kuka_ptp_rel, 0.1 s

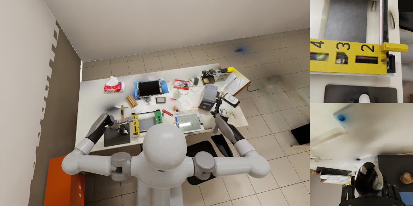R joints 68 88 -87 -100 -68 -25 32, 464 -496 98, 59 -17 -79, 28 96 0, 54. L joints -34 78 52 -105 -18 32 -66, 315 300 49, -3 -36 -93, -97 -23 11, 42. Camera -80 33 1331, 46 1 -89, 0 -100 -1

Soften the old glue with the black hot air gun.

R: GRIP(69.4)
L: PTP_REL {A1 -0.03, A2 0.17, A3 -0.09, A4 0.05, A5 -0.10, A6 -0.12, A7 -0.02}
L: GRIP(36.1)
